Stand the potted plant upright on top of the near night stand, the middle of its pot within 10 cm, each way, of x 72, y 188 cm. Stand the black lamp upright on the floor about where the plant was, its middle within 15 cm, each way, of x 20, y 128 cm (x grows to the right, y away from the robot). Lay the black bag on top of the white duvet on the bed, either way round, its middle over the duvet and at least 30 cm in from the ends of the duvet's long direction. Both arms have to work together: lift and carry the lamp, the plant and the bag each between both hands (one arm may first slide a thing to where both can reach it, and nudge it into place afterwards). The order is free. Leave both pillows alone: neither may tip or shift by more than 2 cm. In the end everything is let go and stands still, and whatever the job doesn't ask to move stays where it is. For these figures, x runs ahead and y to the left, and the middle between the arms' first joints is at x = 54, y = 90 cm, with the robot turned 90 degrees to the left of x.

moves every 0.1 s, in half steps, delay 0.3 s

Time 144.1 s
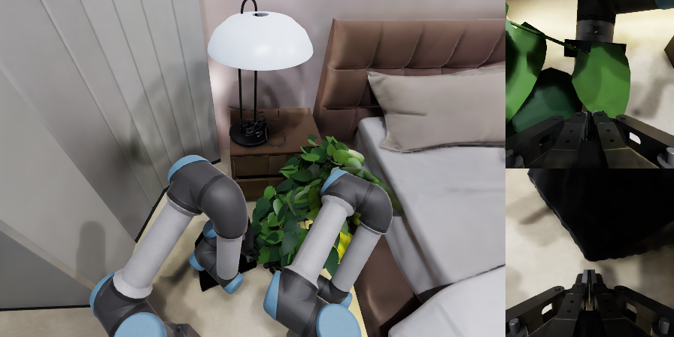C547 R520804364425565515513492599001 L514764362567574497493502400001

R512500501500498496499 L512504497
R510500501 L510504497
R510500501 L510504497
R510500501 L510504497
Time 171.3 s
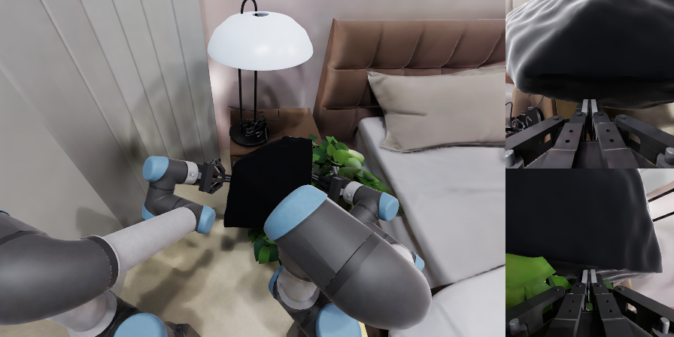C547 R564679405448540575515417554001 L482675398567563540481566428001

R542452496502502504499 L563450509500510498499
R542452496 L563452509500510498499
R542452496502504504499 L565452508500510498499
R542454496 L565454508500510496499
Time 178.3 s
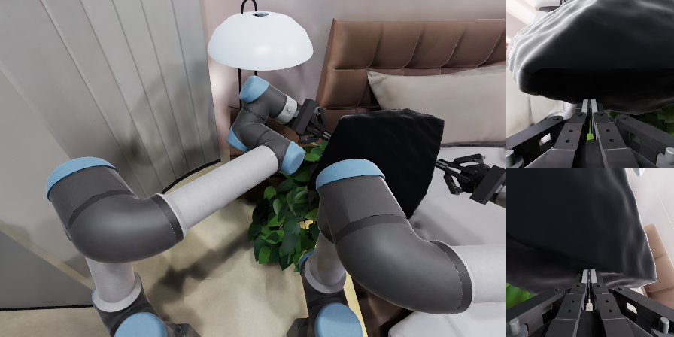C547 R643630374465532588534417544001 L564625398582557503456567440001

R526492472 L550498470500510498499
R524494472500502500499 L550498470500510498499
R525494470 L549500468500510498499
R527494468502502500499 L551500467498510498499
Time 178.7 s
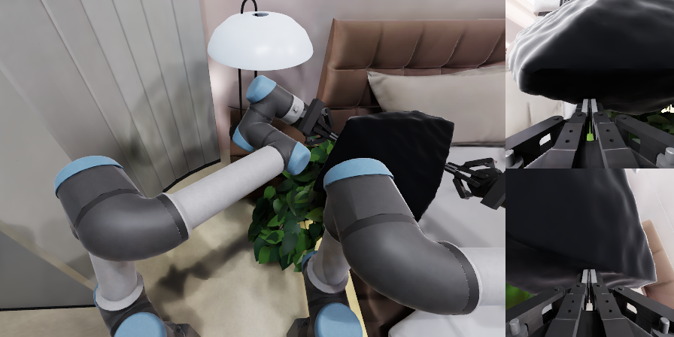C547 R646629371467532589535417543001 L568624396582557501455567441001

R527494466 L551500465498510498499
R527492466502504500499 L553500465498510496499
R524494472 L547500468498508498499
R523494470 L547502468498508496499
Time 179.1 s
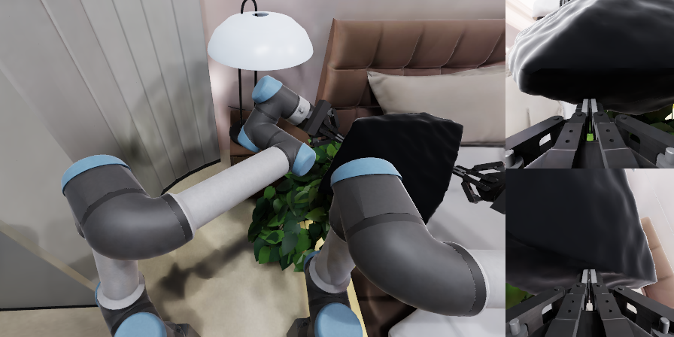C547 R650628367468532589535416542001 L572624394583556499453567443001

R523494470 L547502466500508496499
R523496468500502502499 L549502466500510496499
R525496466 L551502463500510496499
R525496466500504502499 L551502463500510498499
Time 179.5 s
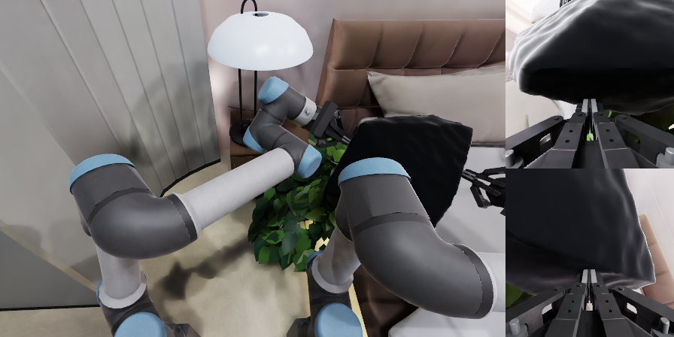C547 R654628363470531590535416541001 L576624391583555497453567443001

R527496464 L551502463498510498499
R521496470 L547502466498510498499
R521496470500502500499 L547502464498510498499
R521496468 L547502464498510496499
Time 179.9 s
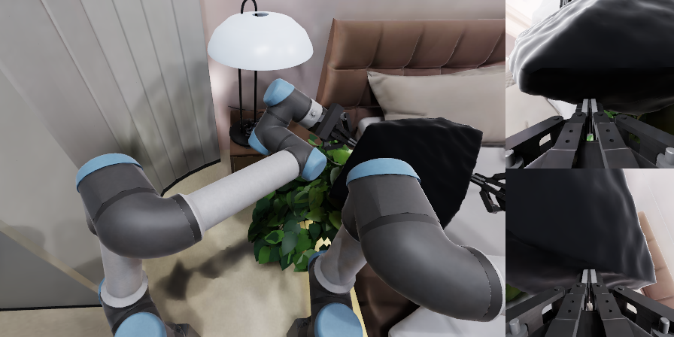C547 R658627358472531591536416540001 L581624388584555494452568445001

R523496466500502500499 L547504462498510496499
R523498466 L549504462500510496499
R525498464500502500499 L549504460500510496499
R525498464 L551504459500510496499
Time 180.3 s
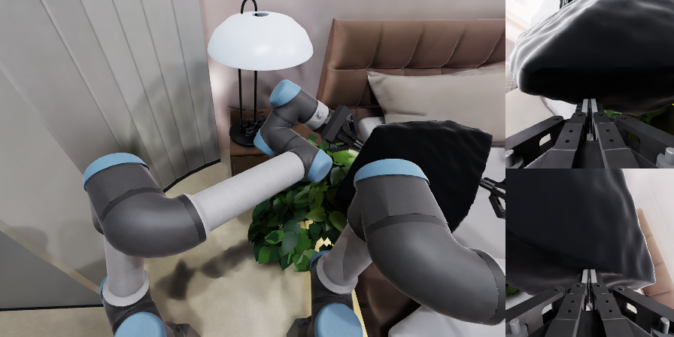C547 R660627354473531591536416540001 L585624386584554492451568446001

R521498468500502502499 L545502464500508498499
R521498468 L545502464498508498499
R521498468500502502499 L545504462498508498499
R521498466500502500499 L547504462498508498499
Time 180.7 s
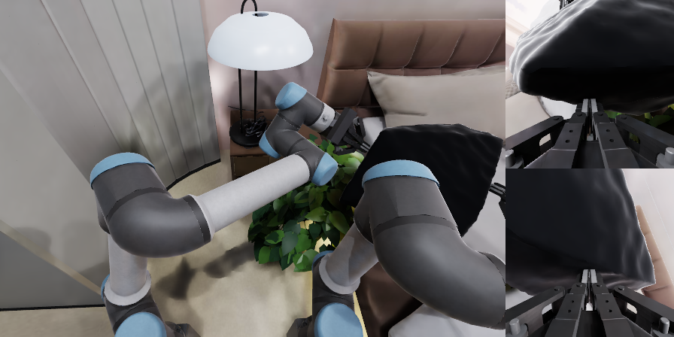C547 R664626350474531592536415539001 L589624383584553490450569447001

R523498464502504500499 L549506460498510496499
R523498464 L549504460500510496499
R523498464 L549504460500510496499
R519498468 L545504462500510498499
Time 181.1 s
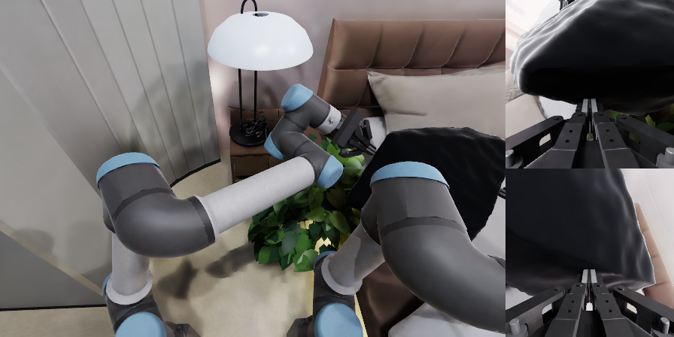C547 R667626345476531592537415538001 L593624380584553488449569448001

R519500468500502502499 L545504462500508498499
R519500468 L545504460498510498499
R521500466500502502499 L547506458498510498499
R523500464 L547506458498510496499
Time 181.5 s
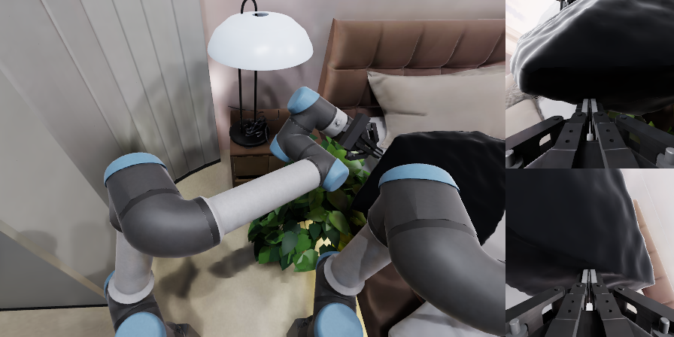C547 R671626340478530593537415537001 L597625377584552485449569449001

R523500462500502500499 L548506456500510496499
R523500462 L548506456500510496499
R519500468500502500499 L543506460500508498499
R519500468 L543506460500508498499
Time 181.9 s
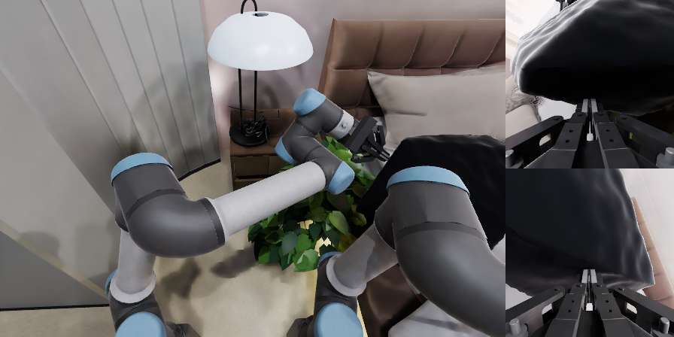C547 R673626336479530593537415536001 L601625375584551483448569450001

R519500468502502502499 L543506458498508498499
R521500466502502502499 L545506458498508498499
R521500464502504502499 L546506456498510496499
R523500462 L548506456500510496499
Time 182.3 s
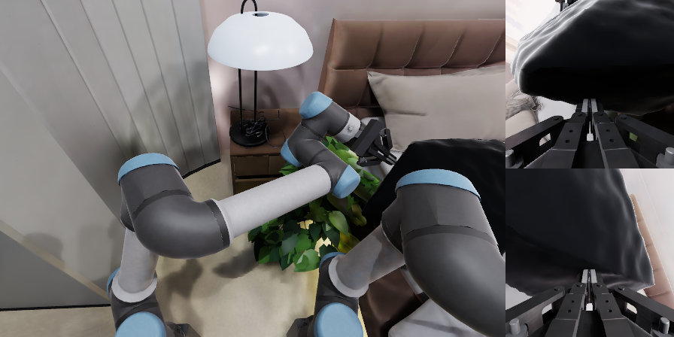C547 R677626332481530593537414536001 L605625371584551482447570452001

R523502462 L548506456500510496499
R519502468 L543506458500510498499
R519502468500502500499 L543506458500508498499
R519502466 L543506458500508498499
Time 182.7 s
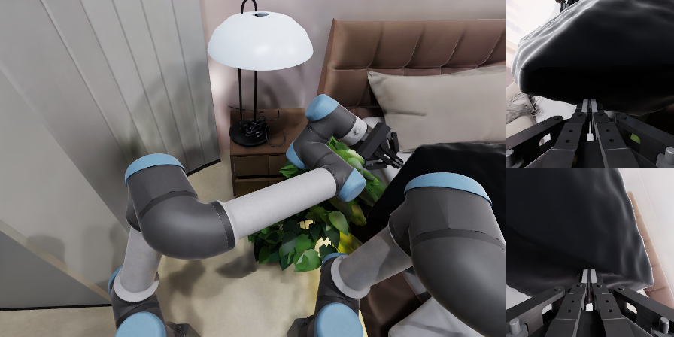C547 R680626327483530594538414534001 L609626368584550479447570453001

R521500464 L544506456498510498499
R521500464502502500499 L546506456498510498499
R523500462 L548506454498510496499
R523502462502502502499 L548508454500510496499
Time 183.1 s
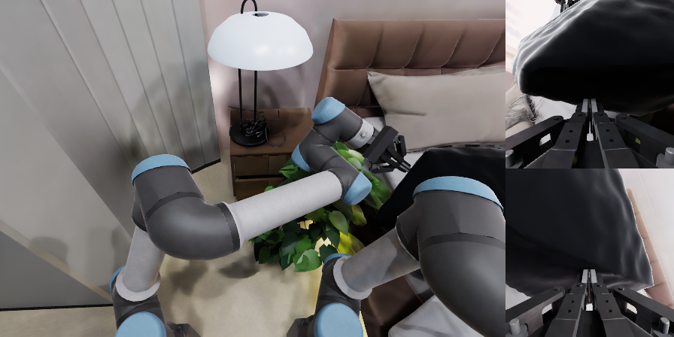C547 R683627323484530594538414534001 L612626365584549477446571454001

R519502468 L542506456500508498499
R519502468500502502499 L542506456500508498499
R519502468 L542506456500508498499
R519502466500502500499 L544508456500510498499
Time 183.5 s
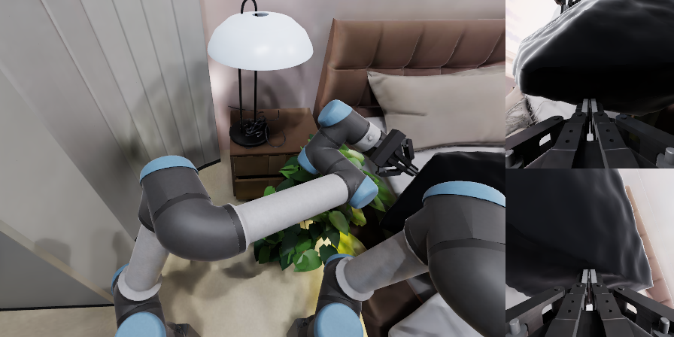C547 R686627318486529595538413532001 L617627362584548475446571455001

R521502464502502500499 L546508454500510498499
R521502462 L546508454498510498499
R523502462502502500499 L548508452498510498499
R519500468 L542508456498508498499
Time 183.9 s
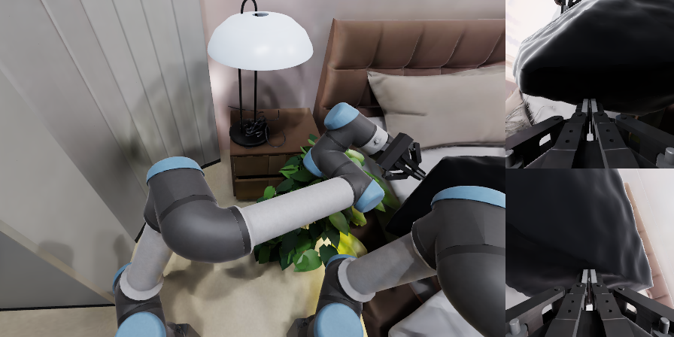C547 R689627313487529595538413532001 L620627359584548473445571457001

R519502468500502502499 L542508456498508498499
R519502468 L542508454500508498499
R521502466500502502499 L544508454500510496499
R521502464502502502499 L546508452500510496499
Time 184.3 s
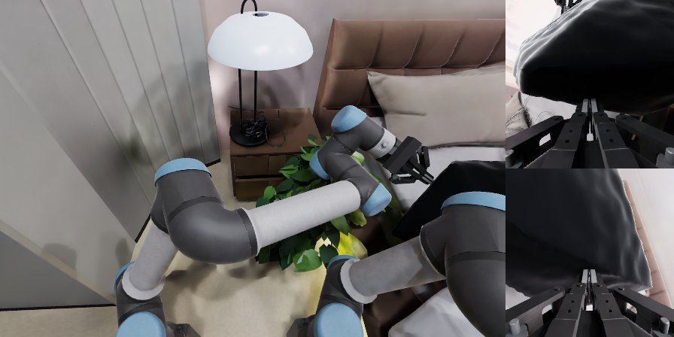C547 R692627309489529595538413531001 L624628356583547471445572458001

R523502464 L546508452500510496499
R523502462502502502499 L548508450500510498499
R519502468 L542508454500510498499
R519502468502502500499 L542508454500510498499
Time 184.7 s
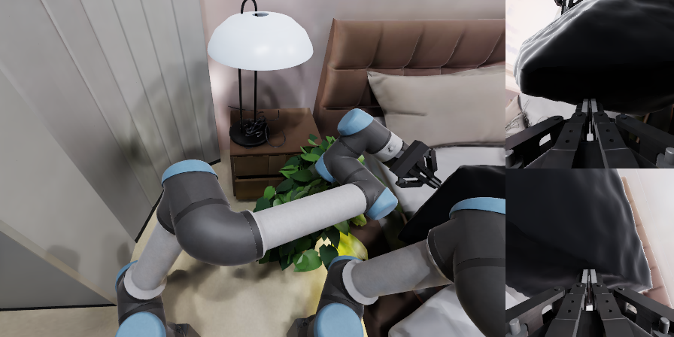C547 R695628304491528595539413530001 L628629353583547469444572459001

R519502468 L542508454500510498499
R519502466502502500499 L544508452498510498499
R521502464 L546510450498510498499
R523504464502504502499 L546510450498510498499
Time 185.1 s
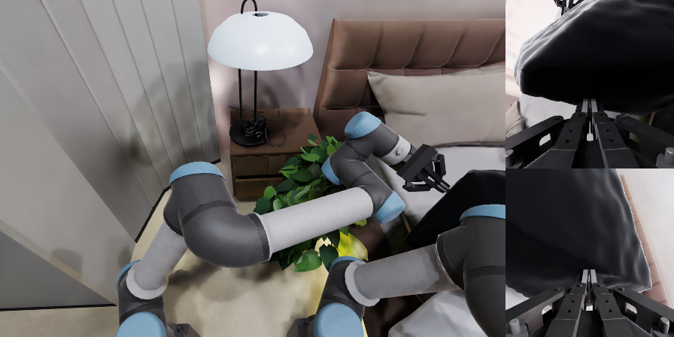C547 R698628299492528596539412529001 L633629349583546467444573461001

R523504464 L546510448500510498499
R519504470 L542508452500508498499
R519502470 L542510452500508498499
R519502468500502500499 L542510452500508498499
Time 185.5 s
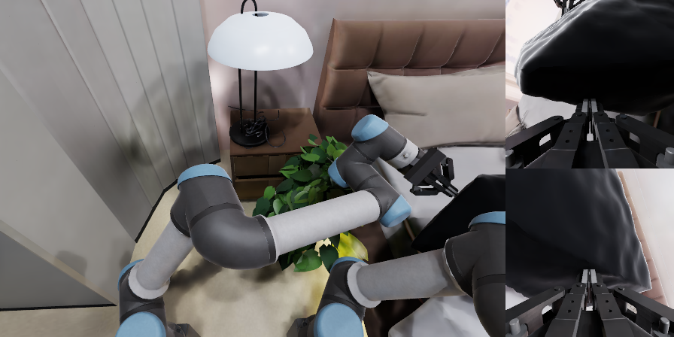C547 R701628295494527596539412527001 L637630346582545465443573462001

R521502466 L544510450500510498499
R523504464502502500499 L546510450498510498499
R523504464 L548510448498510498499
R523504464502502502499 L548510448498510498499
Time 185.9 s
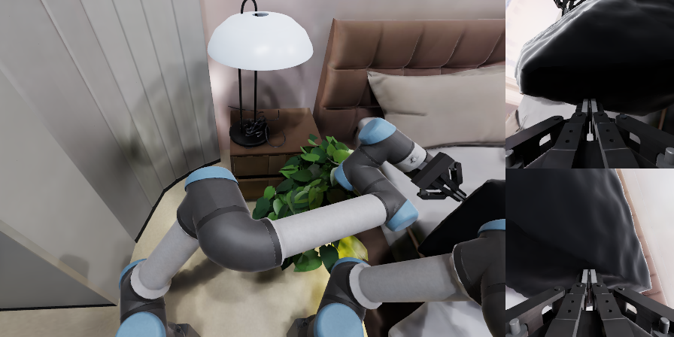C547 R704629290496527596539412527001 L641630343582545463443574463001

R519504470 L542510452500510498499
R519504470502502502499 L542510450500510498499
R519504470 L542512450500510498499
R521506468502502500499 L544512448500510498499
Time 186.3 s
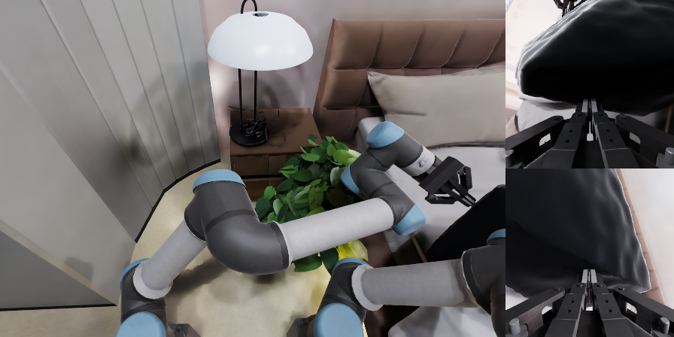C547 R707629285498527596539411525001 L646631339581544461443574465001

R523506466 L546514448500510498499
R525506466 L545514446498510498499
R525506466502502500499 L547514446498510498499
R521504470 L542512448498508498499
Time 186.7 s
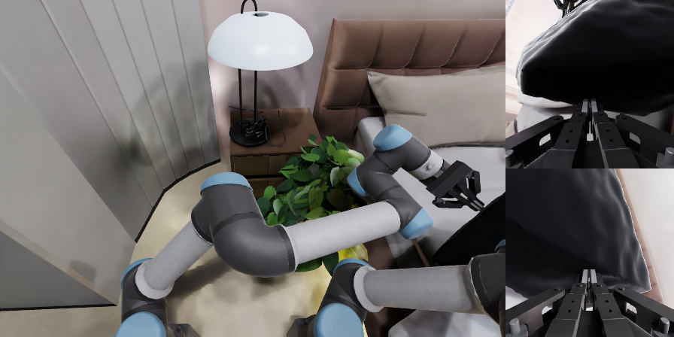C547 R710630281499526597539411524001 L650632336580543459443575466001

R521506470 L542512450500508498499
R521508470502502502499 L542514448500508500499
R523510470 L544514448500510500499
R523510468502502502499 L546516448500510500499
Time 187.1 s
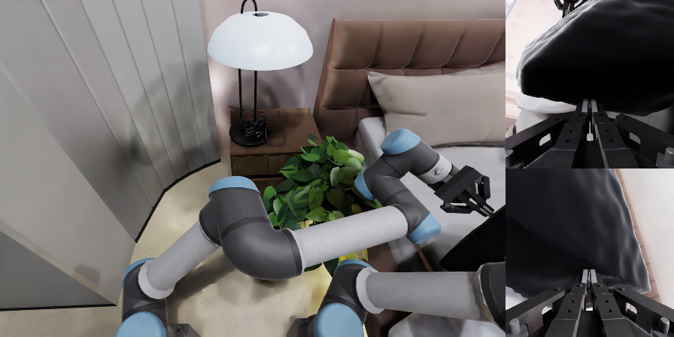C547 R713631276500526597539411524001 L654633333580543457443575467001

R525510468 L545516446500510500499
R525510468502502502499 L545516446500510498499
R522510474 L540516448498508498499
R522514476 L540518450498508500499
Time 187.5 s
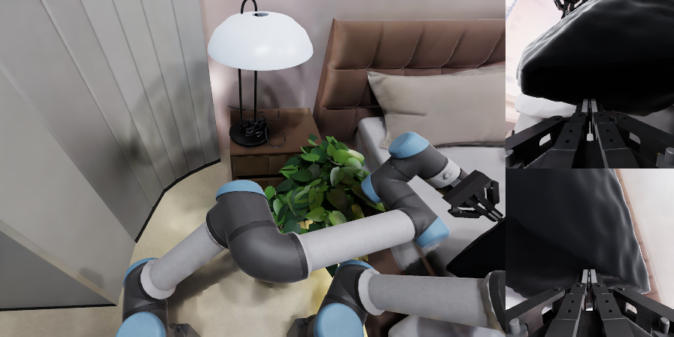C547 R716632272502525597539411523001 L658634330579543456442575469001

R522516478502502502499 L540522452498508500499
R524520478 L542524452498508500499
R524522478 L542526452500508500499
R524522480 L540526452500508500499
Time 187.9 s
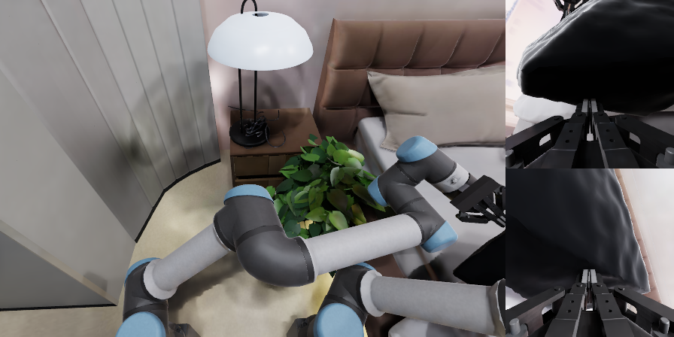C547 R719633268503525597539411522001 L662635327578542454442575470001

R523520482 L538526453500508500499
R515516489 L530522457500506500499
R513518493 L527524462
R512520497 L523524464
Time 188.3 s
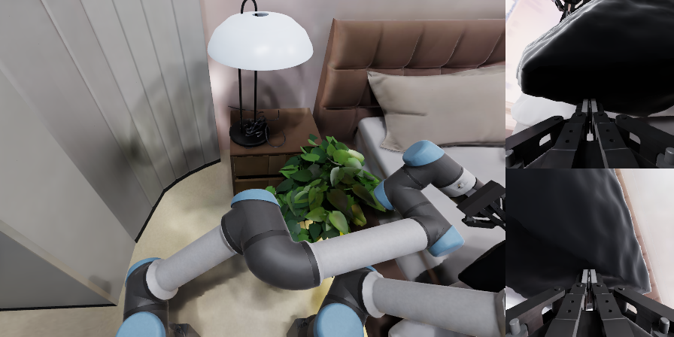C547 R723636264504524597539411521001 L666637324577542453441575471001

R512520499 L521526466
R512522501 L521528466
R510522501 L521526468
R510520503 L519524468
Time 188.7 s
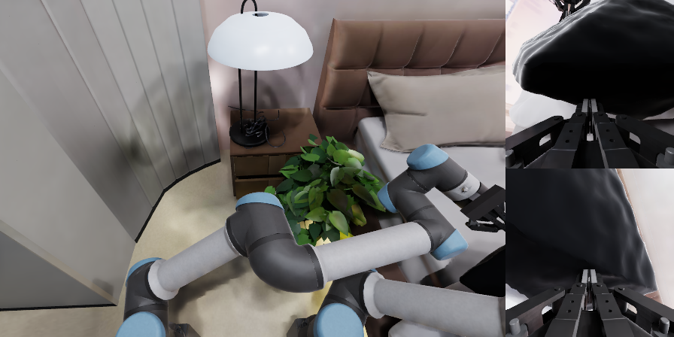C547 R724637263505524597540411521001 L668639323577542452441576471001

R508518503 L517522470
R508518505 L517520470
R508516505 L516520471
R507514507 L514516473
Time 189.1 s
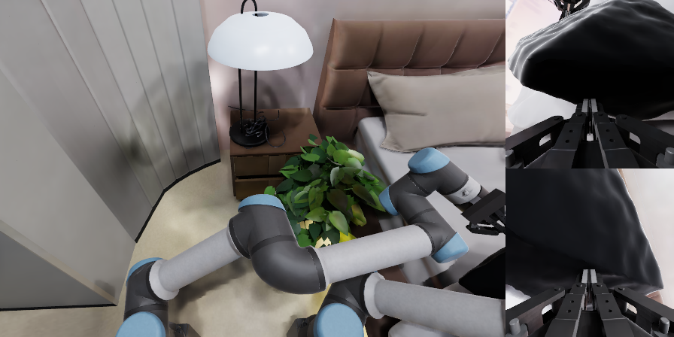C547 R726640262505524597540411521001 L670642322577542452441575471001

R507512507 L514514473
R505512510 L514514473
R505512510 L512514473
R505510510 L512512473
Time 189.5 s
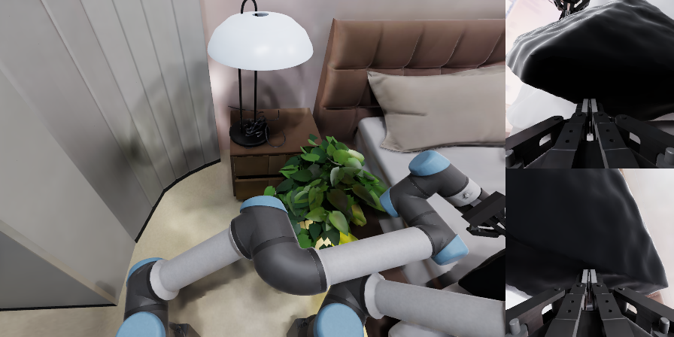C547 R727641261505524597540410520001 L671643321577542452441575471001

R505510510 L512512473
R505510510 L512512473
R505510510 L512512473
R505510510 L512512475
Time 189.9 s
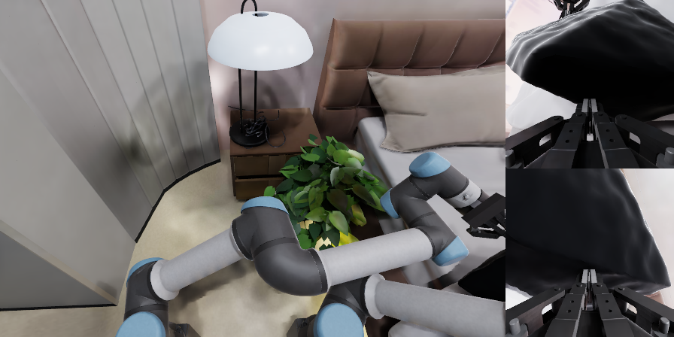C547 R727642261505524597539410521001 L672645321577542452441575471001

R505510510 L512512475
R505510510 L512510475
R505512510 L512512473
R505512510 L512514473
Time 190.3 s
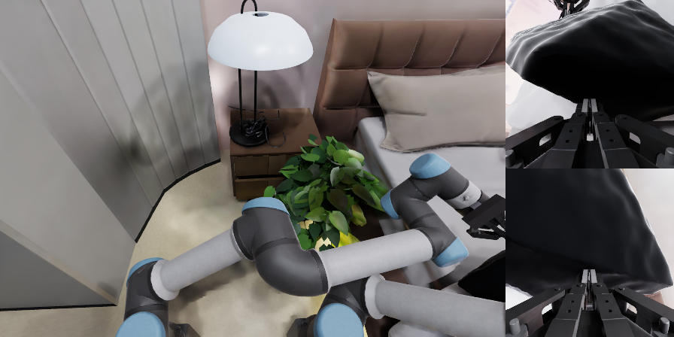C547 R728643261505524597540410520001 L672645321577542452441575471001

R505514510 L512514473
R505512512 L510514473
R503512512 L510514473
R503510512 L510514473
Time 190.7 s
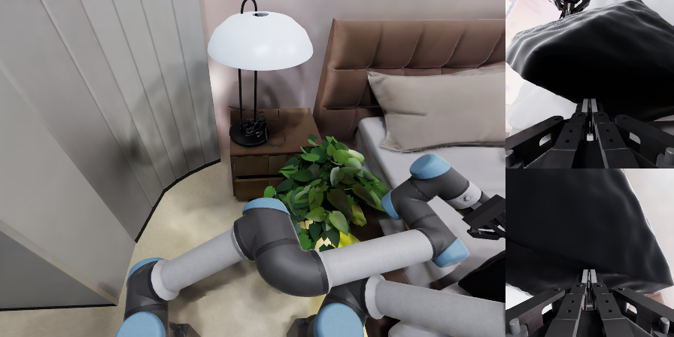C547 R728643261505524597539410521001 L673646321577542452441576471001

R503510512 L510514475
R503510512 L508514475
R503510512 L508514475
R501510512 L508514473
R501510512 L508514473
R501510512 L508514473
R504508500 L503512486
R507508489 L498512496
R510506479 L491510507
R510506479 L491510509
R502500474500500502514 L487504511498502502514
R493494470 L483494514
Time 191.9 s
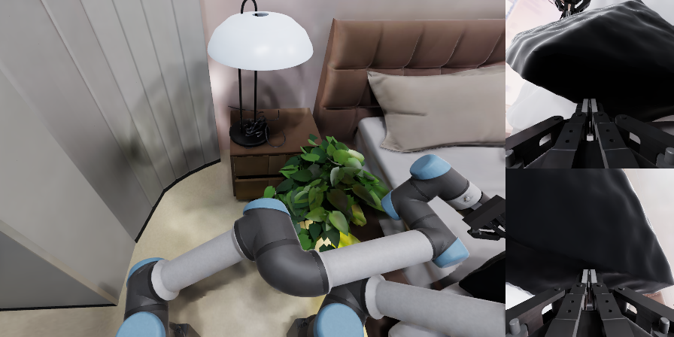C547 R729644260504524597540411521001 L673646321577542452441576472001

R485490469 L481486514
R481486466 L477482516
R481488472500500500492 L481482514500502500496
R478486474 L481482510
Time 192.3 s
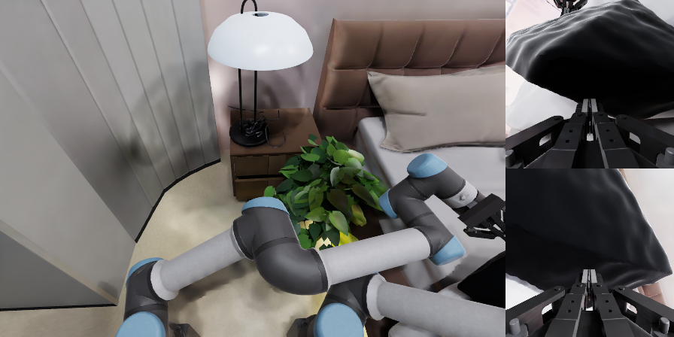C547 R728643257504524597540411521013 L671647323576542451440575472008

R474484476 L482480506
R468482479 L482478502
R464478481500500500506 L482478500500500500504
R466478483500500500507 L484480499500500500508
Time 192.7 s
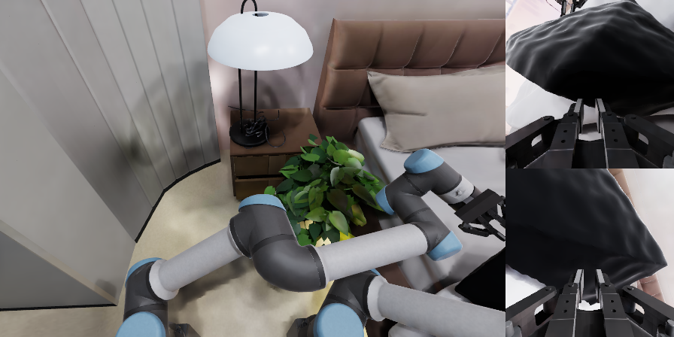C547 R726641253504524597540411521006 L669645324576542450440575472009

R465478485500500500513 L484478497500500500514
R465478485500500500513 L486478497500500498514
R463476485500500500507 L486476497500500498509
R460476483500500500506 L484476497500500498506
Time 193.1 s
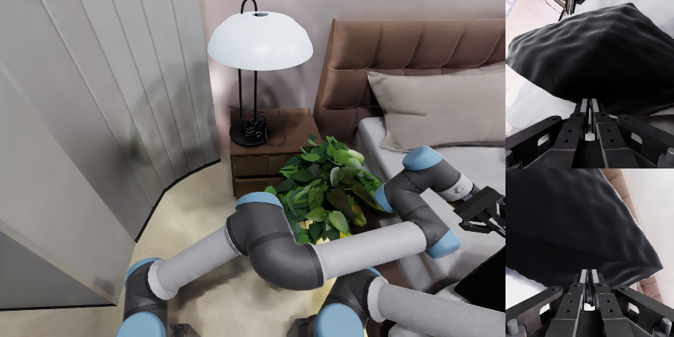C547 R722639251504524597540411521008 L667643324576542450440575472007

R465478485 L486478497
R463476485500500500507 L486478497500500500507
R463476487500500500507 L486478497500500500507
R461476485500500500507 L486478497500500500507
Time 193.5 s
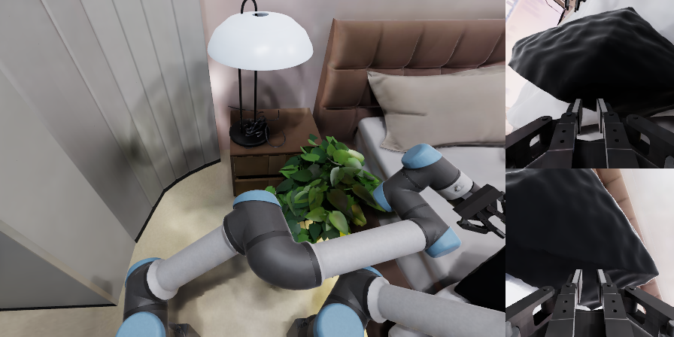C547 R717636249504524597540411521018 L665640324576542450440575472018

R461476487500500500507 L484478497500500500507
R463478487 L486478497
R465478487500500500507 L486480497500500500507
R469480489500500500507 L488482497500500500507
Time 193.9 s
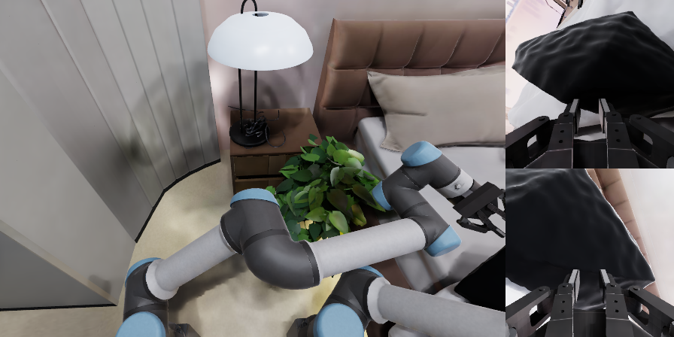C547 R713634248504524597540411521025 L664638323576542450440575472025

R471482488500500500506 L488482497500500500507
R473482490500502500506 L490484497500500500507
R475484492 L490486497
R477486492 L490486497
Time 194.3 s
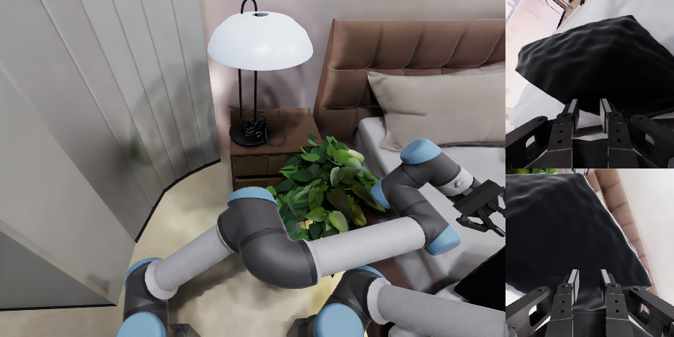C547 R709632246504524597540411521028 L663636323576542450440575472027

R479488494 L492488497
R481488494 L492488497
R484490495 L494490499
R486490495500500500504 L494492499
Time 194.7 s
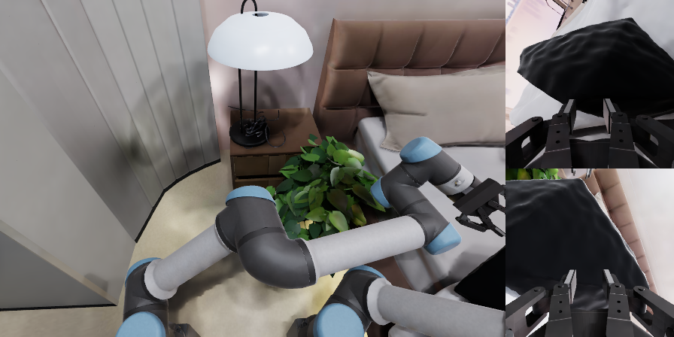C547 R706630245504524597541411521031 L661634323576542450440575472032

R488492495 L494492499
R488492495 L494492499
R490492495 L494492499
R490492497 L496494498
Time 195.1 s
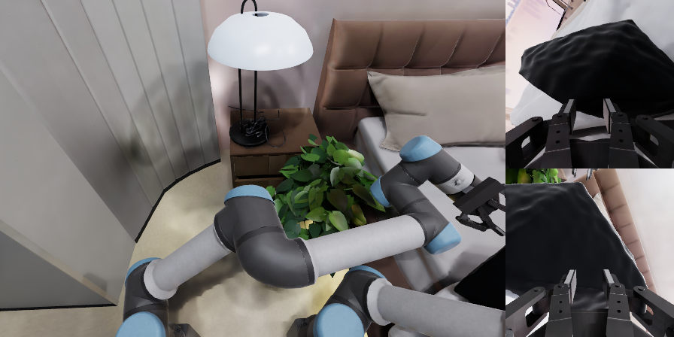C547 R704628244504524597541411520031 L661633323576542450440575472032

R490494497 L496494498
R492494497 L496494498
R492494497 L496494498
R492494499 L496496498
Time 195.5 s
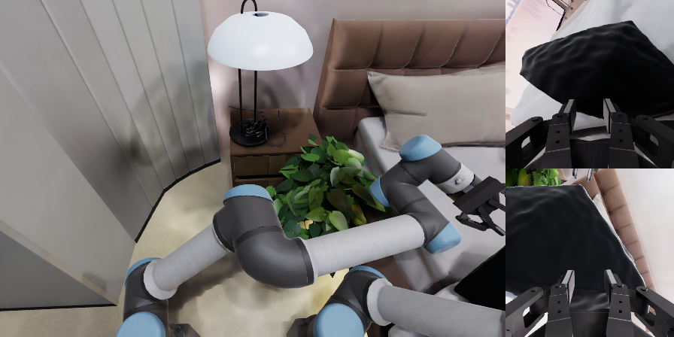C547 R703628244504524597541411520035 L660632323576542450440575472032

R492494499 L496496498
R492494499 L498496498
R492496499 L498496500
R494496497 L498496500
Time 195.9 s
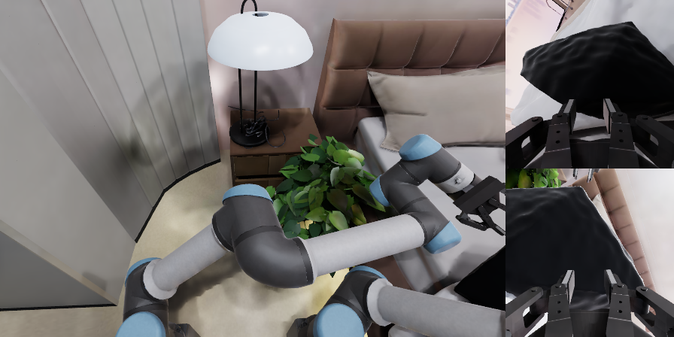C547 R702627244504524597541411520035 L660632322576542450440575472032

R494496497 L498496500
R494496497 L498496500
R494496499
R496496498
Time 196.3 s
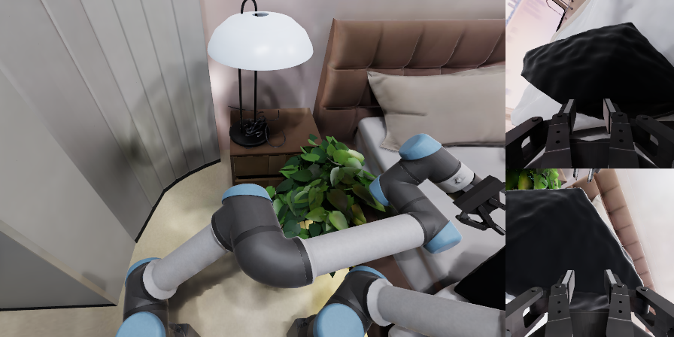C547 R701627243504524597541411520035 L659631322576542450440575472032

R496496500
hold
hold
L497498508500498500500
